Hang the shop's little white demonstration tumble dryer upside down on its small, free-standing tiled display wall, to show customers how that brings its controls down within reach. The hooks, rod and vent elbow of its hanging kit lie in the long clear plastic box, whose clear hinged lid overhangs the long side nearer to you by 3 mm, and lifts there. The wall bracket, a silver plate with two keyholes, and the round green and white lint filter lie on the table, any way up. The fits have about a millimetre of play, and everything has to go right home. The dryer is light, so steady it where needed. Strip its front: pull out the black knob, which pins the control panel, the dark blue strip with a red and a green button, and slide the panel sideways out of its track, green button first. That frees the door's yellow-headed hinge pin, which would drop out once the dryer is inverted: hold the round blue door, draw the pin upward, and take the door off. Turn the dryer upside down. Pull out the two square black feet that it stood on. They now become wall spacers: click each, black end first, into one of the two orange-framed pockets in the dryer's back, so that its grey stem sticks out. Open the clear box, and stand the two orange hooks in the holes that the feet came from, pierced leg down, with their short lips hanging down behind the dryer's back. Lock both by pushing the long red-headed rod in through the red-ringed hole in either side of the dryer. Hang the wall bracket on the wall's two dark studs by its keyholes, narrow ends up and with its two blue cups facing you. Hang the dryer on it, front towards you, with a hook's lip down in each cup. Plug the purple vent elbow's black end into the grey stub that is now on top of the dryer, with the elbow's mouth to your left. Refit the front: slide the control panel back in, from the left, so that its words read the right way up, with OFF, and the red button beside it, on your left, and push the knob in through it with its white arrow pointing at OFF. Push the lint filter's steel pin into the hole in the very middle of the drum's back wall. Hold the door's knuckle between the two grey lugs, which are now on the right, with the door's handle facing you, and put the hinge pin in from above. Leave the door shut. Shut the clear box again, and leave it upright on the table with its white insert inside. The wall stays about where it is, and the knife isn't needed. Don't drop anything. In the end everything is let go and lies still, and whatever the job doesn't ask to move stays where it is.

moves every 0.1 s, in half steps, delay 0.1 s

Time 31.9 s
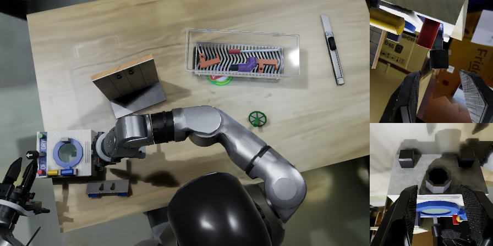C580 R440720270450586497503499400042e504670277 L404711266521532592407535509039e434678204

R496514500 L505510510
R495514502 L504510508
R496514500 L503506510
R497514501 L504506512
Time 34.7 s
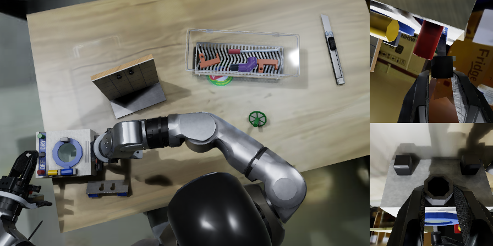C580 R438724270450587497504500400026e502671274 L405712269522531592407535510020e433678206

L504508501
L502510501
L504510501
L504510500
L504508501
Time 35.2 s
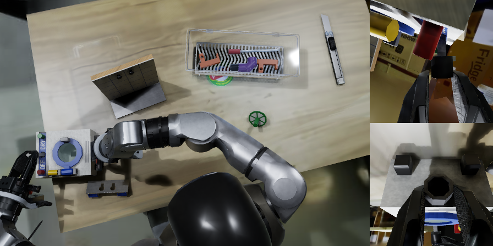C580 R438724270450586498504500400026e502672274 L405712269522531592407535510020e433678206

L504508501
L503510499
L504510500
L504508500
L504508501
L503510499
L501502498
L499496497
L497490497
L493484495
L494472498
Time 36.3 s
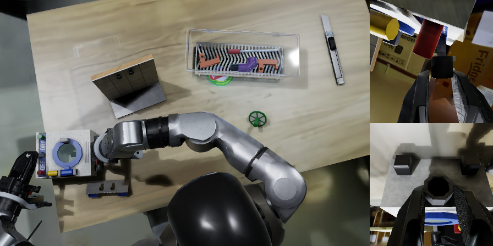C580 R438724269450586497505499400026e502672274 L405712269522532592407536509020e433677206

R500500504 L496462500
R502502507 L497464503
R505502508 L499470508506500500490
R507504511504502495490 L499474508509500499490
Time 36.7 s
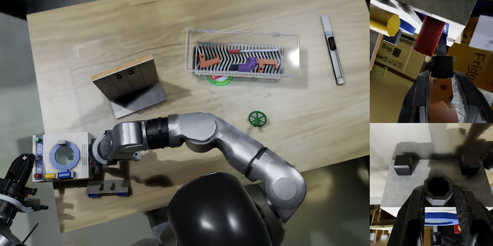C580 R437723268448585495506497400026e502672274 L404710267521536591407536507020e433675205

R505502510 L499474508510500502490
R505504510 L499474508510500502490
R505504510 L499474508510502502490
R507502511 L499474508510502502490
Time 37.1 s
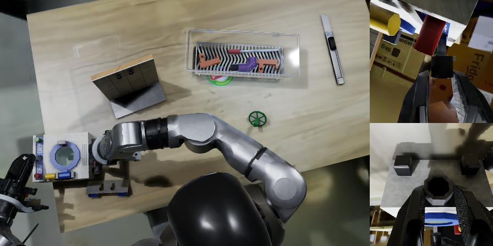C580 R437723268449586495506497400026e501671274 L404710267521537591407537506020e433675205

R505502510 L499476508510502502490
R507502511 L501476509510502502490
R505504510 L501476509510502502490
R505502510 L501476509510502502490
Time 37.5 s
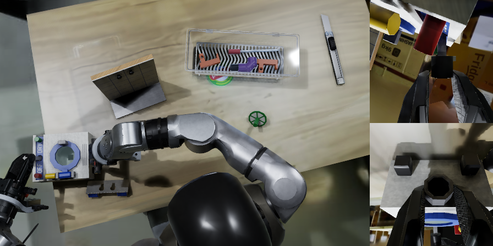C580 R437723268449586495506497400026e501671274 L404710267521536591407537507020e433675205

R505502510 L499476508510502502490
R505504510 L499476508510502502490
R505504510 L499476508510502502490
R505502510 L503484510506500507490
R505502510 L505490510502498511490
R505502510 L507496511499496515490
R499500508 L509510510493496512490
R499500508 L512514509493496512490
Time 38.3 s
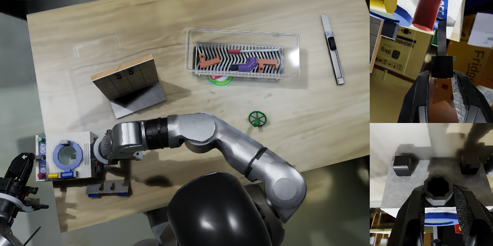C580 R438724268451587496505498400026e501671274 L404709268518539590405530506020e433673203

R499498508 L510508508494494517490
R500498506 L509508505493494519490
R500500506 L509506505493492519490
R500500506 L508500507495494519490
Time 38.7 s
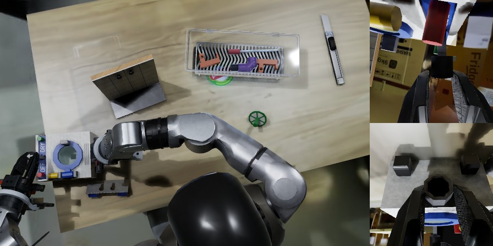C580 R438724268451587496505498400026e501671274 L406711268512545588402520503020e433669200

R499500508 L508496507496494522490
R499500508 L508496507496494522490
R500498506 L508496507496494522490
R500498506 L504496506497496514490
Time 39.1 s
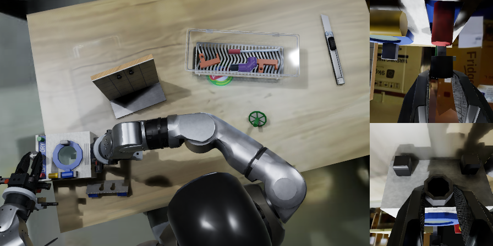C580 R438724268451587496505498400026e501671274 L408711269503550586400508499020e434665199

R500498506 L502500505500498506490
R499500508 L501494503
R499500508 L501484503
R500500506 L501476503
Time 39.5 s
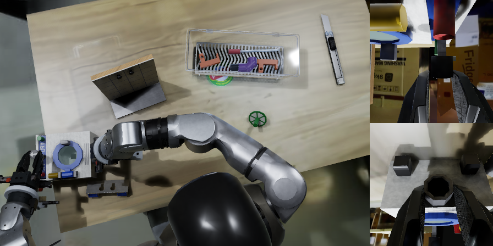C580 R438724269451587496505498400026e501671274 L408710269500551586400503498020e434663198

R500498506 L501474503
R500498506 L504476501
R500500506 L504476501
R500500506 L503484503
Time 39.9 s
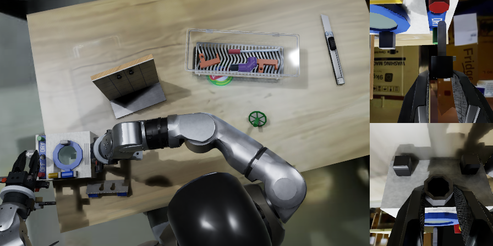C580 R438724269451587496505498400026e501671274 L407705269498552586400501498020e435659198

R500500506 L503492503
R500500506
R500500506
R500500506
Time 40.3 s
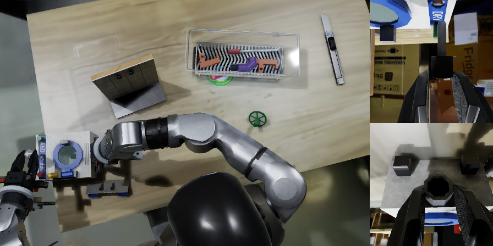C580 R438724269451587496505498400026e501671274 L407704269499552586400501498020e435658198

R500500506
R500500506
R500498506
R500498506
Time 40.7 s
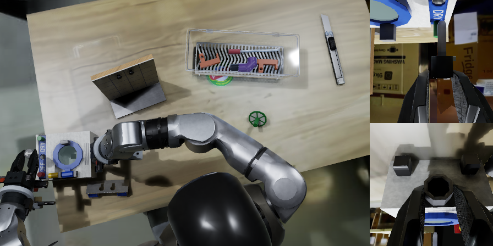C580 R438724269451587496505498400026e502671274 L407704269499551586400502497020e435658198

R499500504
R499500504
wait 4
R511498504 L495498496499496497490
R523496507 L489494494496492494490
R531496507 L486492491495488492490
R523496496 L488492491496492494490
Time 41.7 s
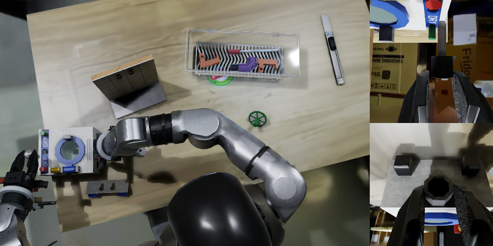C580 R441724272450586499503500400026e504672277 L407704269498552585400505495020e435657198

R521494484496494500490 L494500500496490492490
R526496486496494500490 L499512504493486489490
R532496484494492500490 L499516508492482486490
R528496487496492500490 L504518508492484486490
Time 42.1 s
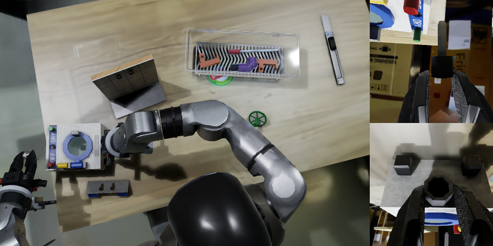C580 R445724274450586500502501400026e508674281 L406704268496555584401511488020e435657199

R529496485496492499490 L504518506490484486490
R531494486496494500490 L504516506490484488490
R533494485494494500490 L507516505490484486490
R531496486494494500490e527498519 L507516505490484486490
